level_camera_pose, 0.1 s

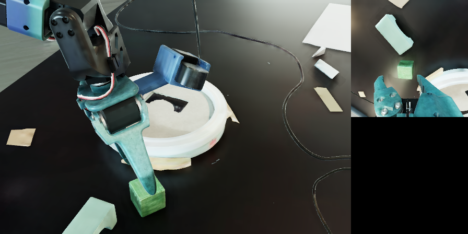R -44 253 259, 20 98 -7, -46 16 87, 55. Camera 306, 0 60 80, 100 1 0
R489563315520598493454516587055

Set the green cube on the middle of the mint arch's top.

R489564315520598493453516587054
